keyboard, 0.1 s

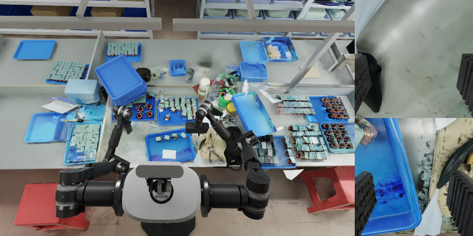R 145 1247 535, -1 100 0, 100 1 -1, 47. L -350 1320 595, -4 100 -3, 72 1 -69, 57. Camera 1378, 2 88 47, 100 -2 0

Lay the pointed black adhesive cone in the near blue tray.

L> a10 r4 w7 i1 q1 j1 x1
